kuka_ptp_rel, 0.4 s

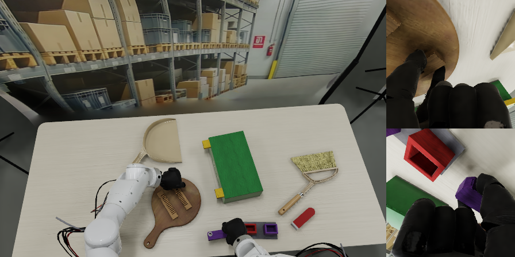R joints -72 -38 13 -121 -72 40 32, 293 -113 45, -1 24 -97, -100 -4 0, 27, tips 13 -117 203, 15 -157 197, -3 -123 128, 10 -123 116, 29 -121 107. L joints 29 -65 4 -40 76 -42 36, 518 119 28, -20 -7 -98, 47 -88 -3, 28, tips -3 126 220, -4 160 203, -14 122 126, 0 125 114, 14 123 106. Camera 61 51 1369, 49 -2 -87, -7 -100 -1

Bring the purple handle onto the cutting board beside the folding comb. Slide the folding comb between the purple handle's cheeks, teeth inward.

R: PTP_REL {A1 -0.08, A2 -0.02, A3 0.09, A4 -0.04, A5 -0.08, A6 -0.07, A7 0.05}
R: GRIP(0.0)
L: PTP_REL {A1 -0.08, A2 -0.02, A3 0.19, A4 0.00, A5 -0.12, A6 0.03, A7 0.00}
L: GRIP(24.8)
